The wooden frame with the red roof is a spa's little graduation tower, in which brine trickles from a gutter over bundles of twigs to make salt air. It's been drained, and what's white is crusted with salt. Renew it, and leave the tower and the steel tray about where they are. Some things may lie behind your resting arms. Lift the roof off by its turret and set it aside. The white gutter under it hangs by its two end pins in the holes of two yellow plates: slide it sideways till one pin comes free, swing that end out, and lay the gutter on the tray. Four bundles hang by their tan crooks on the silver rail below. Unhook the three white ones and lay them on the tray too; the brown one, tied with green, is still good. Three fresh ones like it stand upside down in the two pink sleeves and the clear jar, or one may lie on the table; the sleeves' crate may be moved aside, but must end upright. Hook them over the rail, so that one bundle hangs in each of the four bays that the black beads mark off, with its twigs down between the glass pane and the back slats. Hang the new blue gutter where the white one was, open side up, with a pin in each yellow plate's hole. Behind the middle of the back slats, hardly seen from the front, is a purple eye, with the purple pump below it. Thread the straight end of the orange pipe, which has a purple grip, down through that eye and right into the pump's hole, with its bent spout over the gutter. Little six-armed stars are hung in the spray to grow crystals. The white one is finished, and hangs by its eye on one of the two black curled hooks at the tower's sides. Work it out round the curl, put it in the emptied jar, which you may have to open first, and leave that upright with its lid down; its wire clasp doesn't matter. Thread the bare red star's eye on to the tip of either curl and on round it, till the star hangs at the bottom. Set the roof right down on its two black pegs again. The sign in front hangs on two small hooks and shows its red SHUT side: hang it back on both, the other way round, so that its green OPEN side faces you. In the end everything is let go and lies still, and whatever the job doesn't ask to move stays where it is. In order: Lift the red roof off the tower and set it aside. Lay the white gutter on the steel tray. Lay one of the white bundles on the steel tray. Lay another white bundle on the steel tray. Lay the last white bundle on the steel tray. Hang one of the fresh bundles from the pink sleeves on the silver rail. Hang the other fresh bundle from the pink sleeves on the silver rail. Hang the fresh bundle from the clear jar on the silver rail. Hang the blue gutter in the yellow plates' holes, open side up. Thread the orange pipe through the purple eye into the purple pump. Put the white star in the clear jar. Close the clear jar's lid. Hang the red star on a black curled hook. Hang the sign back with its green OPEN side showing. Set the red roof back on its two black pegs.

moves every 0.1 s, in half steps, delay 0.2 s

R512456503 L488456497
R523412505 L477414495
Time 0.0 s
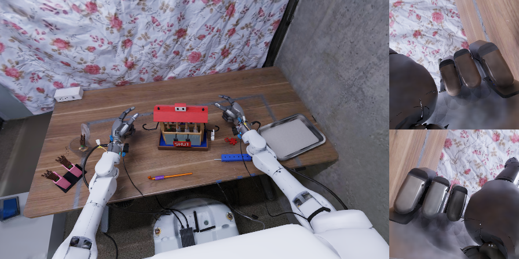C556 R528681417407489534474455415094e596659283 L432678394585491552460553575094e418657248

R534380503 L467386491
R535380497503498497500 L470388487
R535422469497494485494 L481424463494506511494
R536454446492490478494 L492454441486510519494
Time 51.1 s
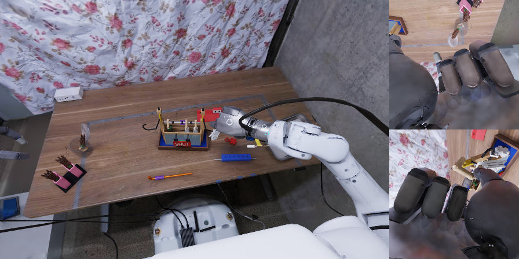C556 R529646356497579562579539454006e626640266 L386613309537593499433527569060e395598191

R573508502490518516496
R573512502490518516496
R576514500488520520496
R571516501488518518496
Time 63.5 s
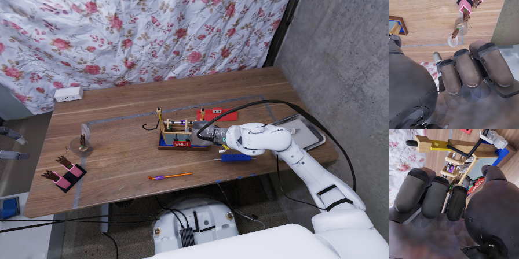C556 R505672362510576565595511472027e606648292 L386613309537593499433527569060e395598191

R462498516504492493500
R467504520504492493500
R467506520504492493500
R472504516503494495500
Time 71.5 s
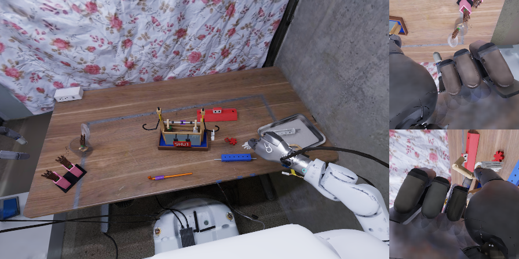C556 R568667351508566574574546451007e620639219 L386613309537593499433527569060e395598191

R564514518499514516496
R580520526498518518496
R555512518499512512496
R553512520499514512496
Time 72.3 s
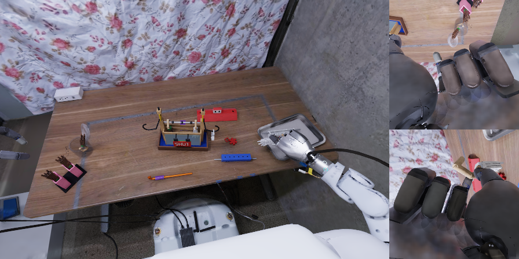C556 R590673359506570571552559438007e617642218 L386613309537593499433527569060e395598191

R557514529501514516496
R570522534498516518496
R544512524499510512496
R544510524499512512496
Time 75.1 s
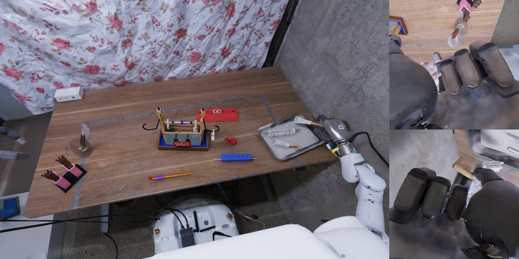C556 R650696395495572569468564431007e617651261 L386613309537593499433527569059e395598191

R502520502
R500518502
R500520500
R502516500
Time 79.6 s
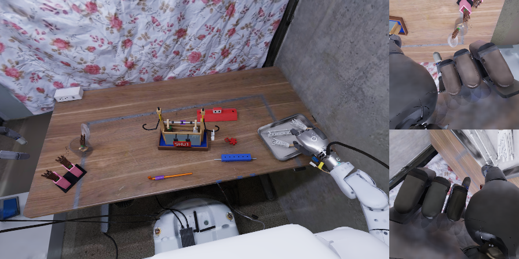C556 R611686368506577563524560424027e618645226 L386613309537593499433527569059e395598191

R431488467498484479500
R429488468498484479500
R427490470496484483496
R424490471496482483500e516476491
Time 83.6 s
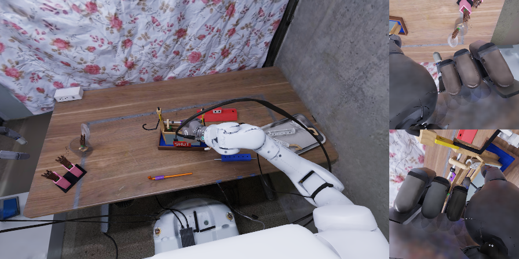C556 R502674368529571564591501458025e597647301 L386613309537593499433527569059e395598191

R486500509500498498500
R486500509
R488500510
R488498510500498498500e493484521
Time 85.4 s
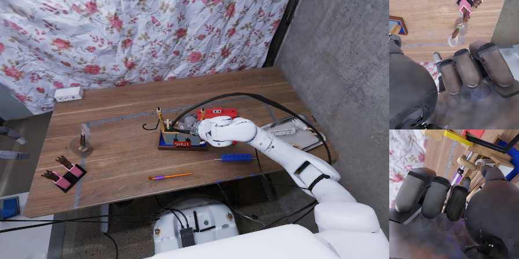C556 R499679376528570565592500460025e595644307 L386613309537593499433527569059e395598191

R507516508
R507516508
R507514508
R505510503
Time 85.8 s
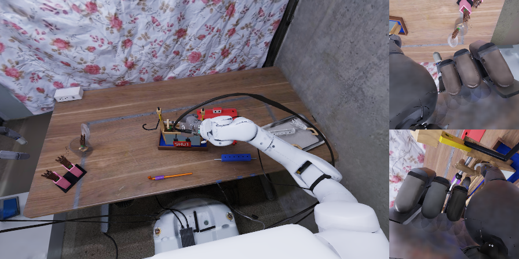C556 R500681378528570566592500461025e596644306 L386613309537593499433527569059e395598191

R504506499
R500504498
R500504498
R500504498
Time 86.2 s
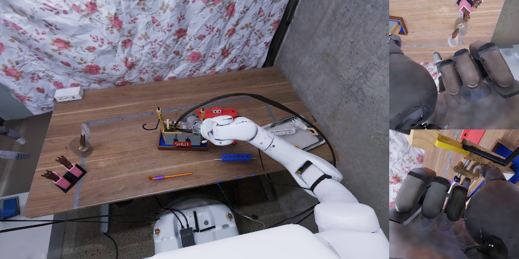C556 R501682379528570566592500461025e596644306 L386613309537593499433527569059e395598191

R500504498
R500504498
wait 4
R500500500500500500476
R500500500500500500476
R500500500500500500495
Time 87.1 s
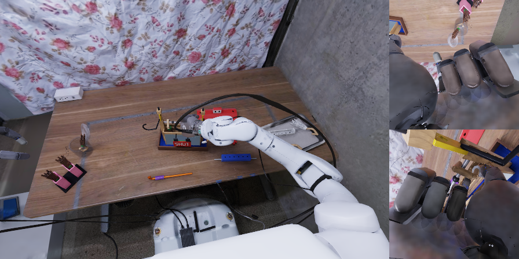C556 R501682378528570566592500461008e597644306 L386613309537593499433527569059e395598191

R500500500500500500495
R500500500500500500495
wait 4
R499486496502502500495
R500472492504504499495
R496466479516502499495
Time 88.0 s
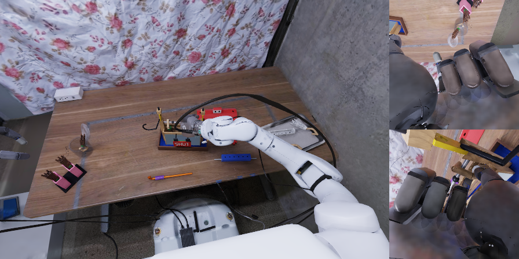C556 R501682378529570566592499460008e597644305 L386613309537593499433527569059e395598191

R494466470531500500495
R492456459524498501495
R490442459516498501495
R493416476512500503495
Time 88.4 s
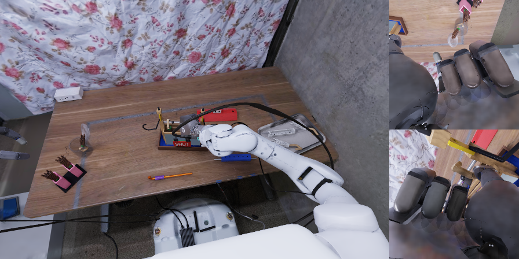C556 R501675373530559575591504460008e597646303 L386613309537593499433527569059e395598191

R492408480
R497422467497500503495
R503442449493500505495
R504464454493500505495e506480518
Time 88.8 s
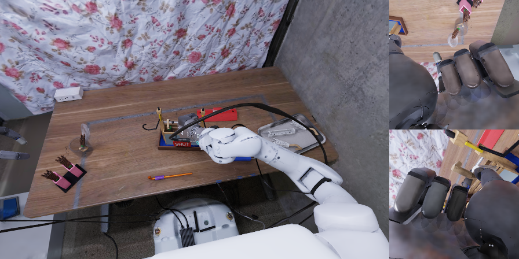C556 R501661367531558576591505459008e597645305 L386613309537593499433527569059e395598191

R521480460499506506495e534484495
R542494456503510507495
R548506441500508508495
R534508458499504506495
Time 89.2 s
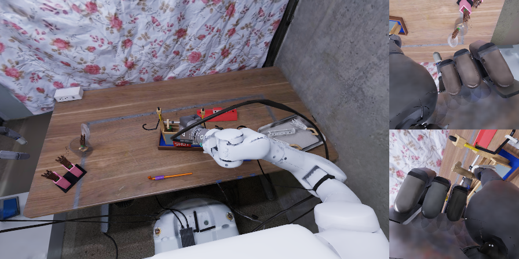C556 R505657358530561573589508456008e601643304 L386613309537593499433527569059e395598191

R542508468500508508495e561486454
R557508471503514515495e583474436
R568516461501514515495
R548516469498508508495
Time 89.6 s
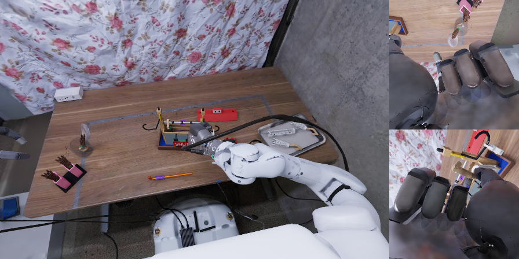C556 R513658351530562572585516450008e612641294 L386613309537593499433527569059e395598191

R552516476498510508495
R563512483501516515495
R576518478501518516495
R551518480498510510495
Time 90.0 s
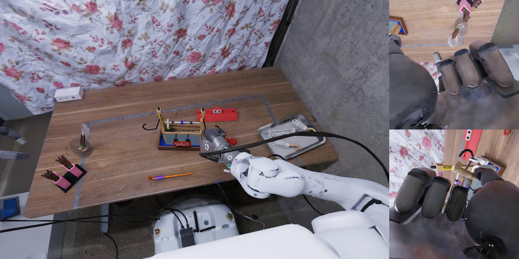C556 R524660347530565570579524443008e626632281 L386613309537593499433527569059e395598191

R553522483498510508495e535458424
R565516494501514515495e531472392
R586526492499522516495
R567522494498516510495
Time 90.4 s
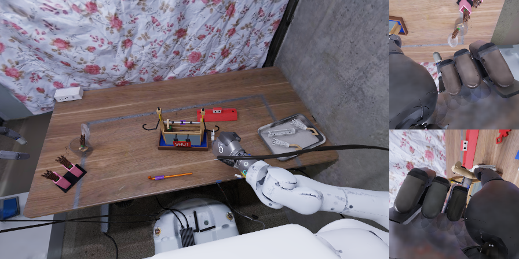C556 R534662345529567569572532439008e636621266 L386613309537593499433527569059e395598191

R567526494496516511495e505502393
R571518503501518516495e497508383
R582522508500522518495
R584524510498522518495
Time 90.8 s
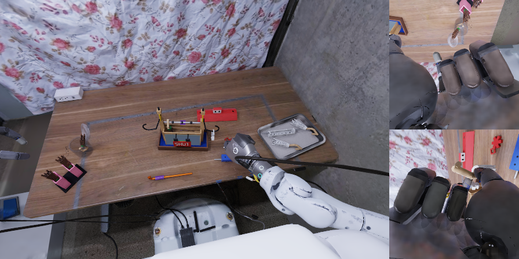C556 R546664345528569566562540432008e638620246 L386613309537593499433527569059e395598191

R583522514499522516495
R581518515501522516495
R578516519502522519495
R579518523502520519495
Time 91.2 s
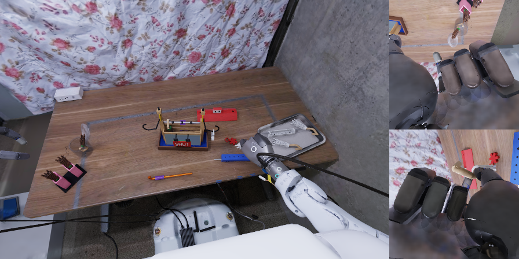C556 R560668348528573563546547425008e636619229 L386613309537593499433527569059e395598191

R578518525502520517495
R578514527502520517495
R574514528502520517495
R575510531502520517495
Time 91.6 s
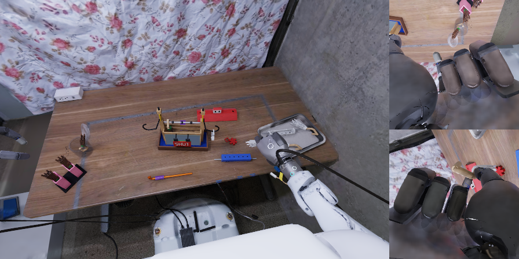C556 R574672352525576560529553420008e633620222 L386613309537593499433527569059e395598191

R547504520502514511495
R548500525504514509495e486522491
R557504531503516515495
R572512534502518517495
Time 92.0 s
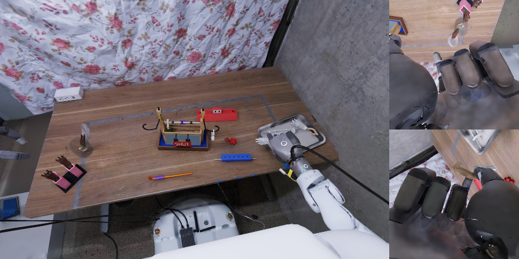C556 R585675356524578558515556418008e631623219 L386613309537593499433527569059e395598191

R546500524504512509495
R545502526504512509495
R554506532505516515495
R570510538502520517495
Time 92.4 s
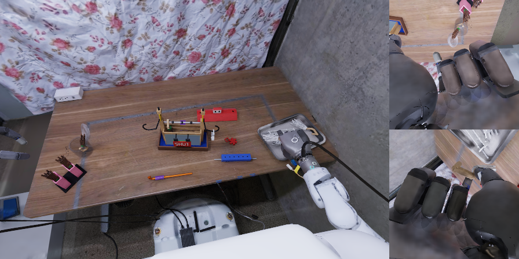C556 R595677361521580556502557418008e628627219 L386613309537593499433527569059e395598191

R545502526502512511495
R545498528504512511495
R554504534505516515495
R571508540504520517495
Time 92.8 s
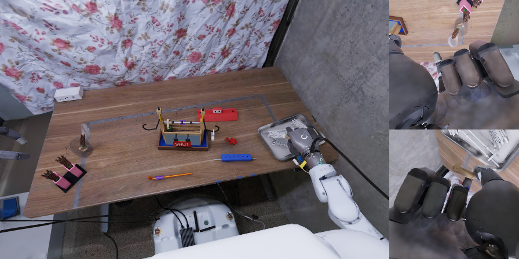C556 R605680366518582555488557419008e627631220 L386613309537593499433527569059e395598191

R545502528504512511495
R545500530504512511495
R554504536503514515495
R569506541504518517495
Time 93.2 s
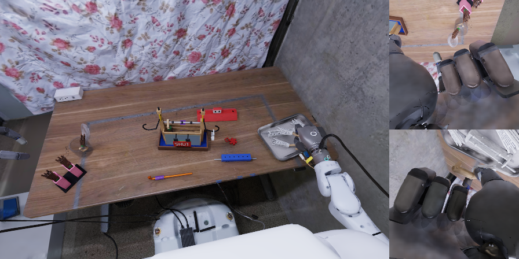C556 R615682371515583554474556421008e625636224 L386613309537593499433527569059e395598191

R545498530504512511495
R545500530504512511495
R554506534503516515495
R569508539502520517495
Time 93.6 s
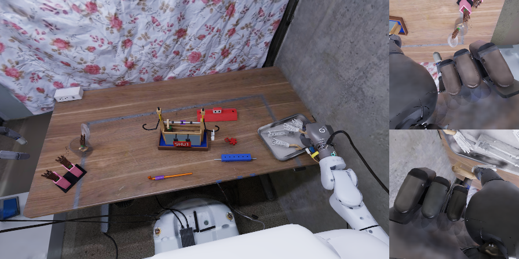C556 R625684377512584554461554425008e624640228 L386613309537593499433527569059e395598191

R545500530504512511495
R545500530504512511495
R554506534503516515495
R567508541504520517495
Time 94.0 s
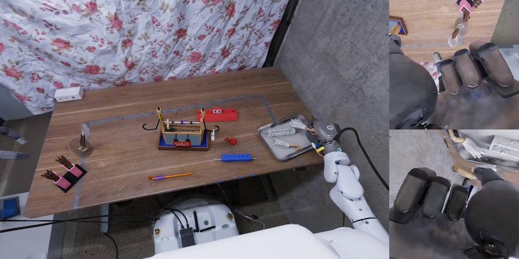C556 R635687383509584553449550430008e622644234 L386613309537593499433527569059e395598191

R543502530503512513495
R541504529501512513495
R552508534503514515495
R565510541504518517495
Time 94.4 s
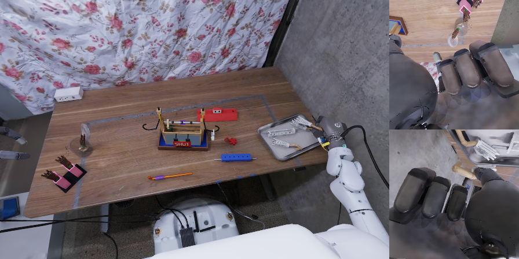C556 R645689388506584553437545436008e621647241 L386613309537593499433527569059e395598191

R541504529504512511495
R517516518501506504495
R506532511
R505540507
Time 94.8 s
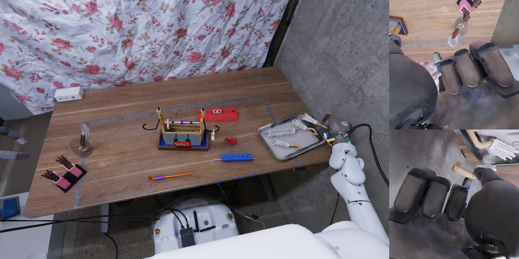C556 R654692393504584554429540443008e619650247 L386613309537593499433527569059e395598191

R505532505502502502495
R503520505
R499516504
R499514504
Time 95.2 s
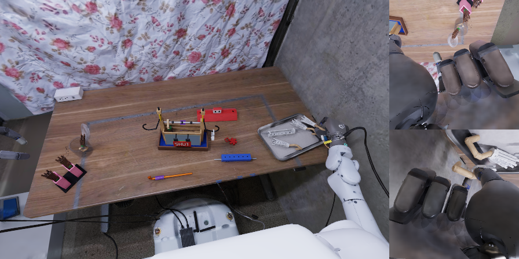C556 R655699394504584554428540444008e618651250 L386613309537593499433527569059e395598191

R499514504
R499514504
R499512504
R498514502
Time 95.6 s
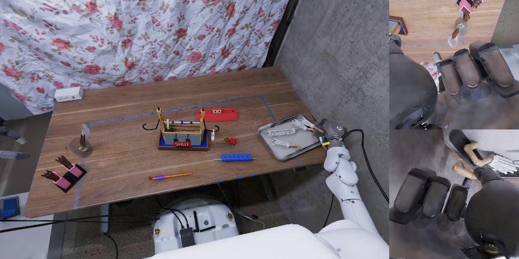C556 R655702394504584554428540444007e617652251 L386613309537593499433527569059e395598191

R498510502
R498508500
R498508500
R498508500
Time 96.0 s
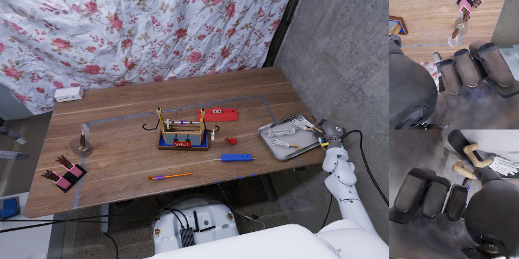C556 R655703394504583555428541444008e617652251 L386613309537593499433527569059e395598191

R498508500
R498506498
R498506498
R498506500
R498506500
R498506498498500502514 L489524514
R498506498498500502510 L480548528
R498504500500500502505 L476564534
L487548524
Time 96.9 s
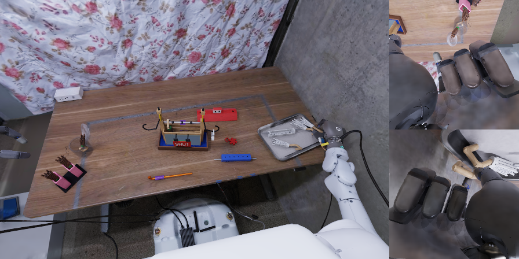C556 R655704394504584554428540444013e617652252 L384616312537593501433526569059e394598192

R500498500500500500516 L485548523495498505495
R500496502500500500516 L479554532494498511495
R500496502500500500508 L480564535492498510500
R500496502 L489546522494498507500
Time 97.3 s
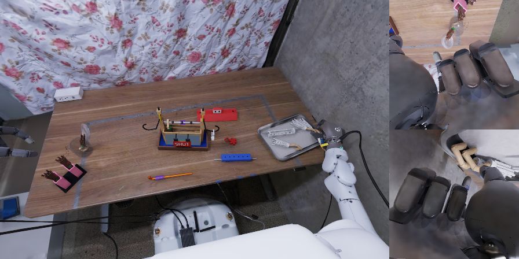C556 R655704394503584554427539443027e617652251 L380626318533594499431525568055e393597195

R499472496 L487546522494498511500
R498448489 L479554532492496519500
R499432485 L484564535489496520500
R503450488 L493548523491498512500
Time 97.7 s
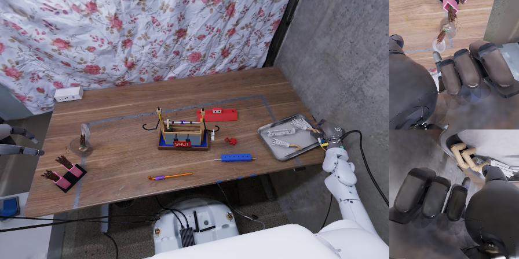C556 R654701393503585553427538443028e617652250 L375636324523597496427520565055e391596200

R480458489502492498500 L493548523491498512500
R457460489500486500500 L481554531490494518500
R445454488498482500500 L482564535489494520500e489502553
R463464492498488500500 L491548523491498512500e492506537
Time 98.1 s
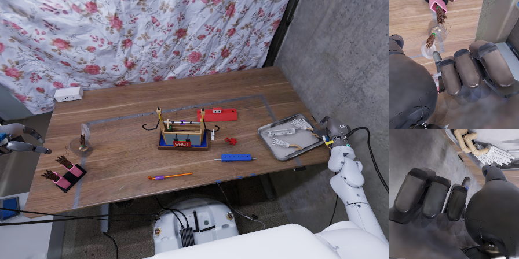C556 R650693390500584554430539440028e619649245 L371645330512599491422515561055e389594207

R460466494500488500500 L489546524493498513500
R446464493498484500500 L477550532492496519500
R437458490498480500500 L482564535489496520500
R458466495500486500500 L489550522491496514500
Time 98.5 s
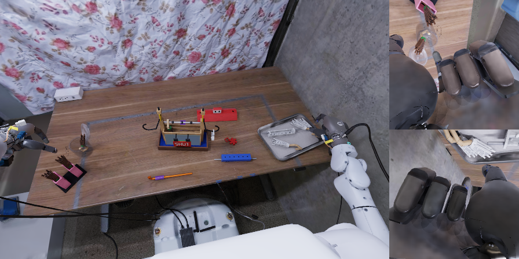C556 R640687389495586552436537432028e621647241 L368655336500599486419508559055e387595216

R459468493500486500500 L488544520494496511500
R445464490498482500500 L486544528495498513500
R435456490498478500500 L485552530495498515500
R458468495498486500500 L491538523496498511500
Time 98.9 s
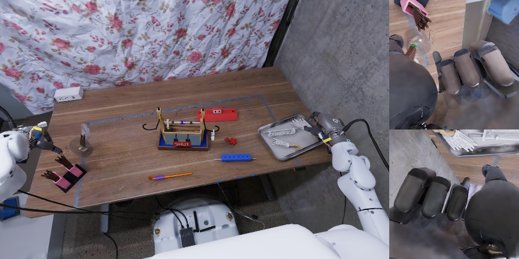C556 R630681387488586549444536425028e623644238 L364666339490597480417503556055e386600224

R460470495498488500500 L494538511499498506500e499542516
R446464493498484500500 L496538499e505550497
R434456492500478500500 L500548492
R456468495500486500500 L497534493
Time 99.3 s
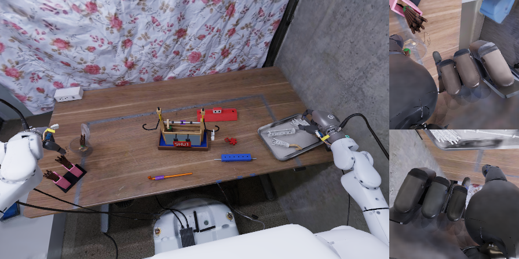C556 R620676385483587546453533418028e626641237 L362673342485597479417499555055e386606228

R460470494498488500500 L499516496e508536493
R445464490498484500500e516478503 Le508542493
R434456492500478500500
R456470495500484498500 L500496502
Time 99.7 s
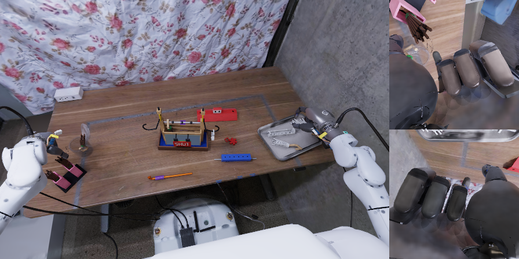C556 R610670384477588542462532413028e628638237 L362678340485596478417500555055e387612227

R459472493498486498500 L498496502
R445466490498484500500 Le511538498
R432456492498480500500 Le513546497
R456468495500486500500 L504502501
